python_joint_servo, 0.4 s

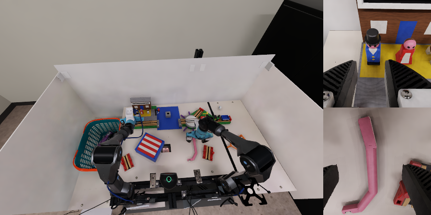R joints 22 90 -59 0 63 29, 253 -175 62, 1 1 -100, -9 -100 -1, 77. L joints -6 102 -51 -11 -14 8, 488 264 87, 85 -1 -53, -1 -100 0, 31. Camera -68 77 866, 62 -3 -79, -7 -100 -1
right.servo_j([0.393, 1.576, -1.027, 0.005, 1.091, 0.512])
right.gripper.move(0.077)
left.servo_j([-0.103, 1.782, -0.897, -0.188, -0.249, 0.142])
left.gripper.move(0.031)

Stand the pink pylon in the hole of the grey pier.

right.servo_j([0.395, 1.576, -1.032, 0.003, 1.113, 0.522])
left.gripper.move(0.032)
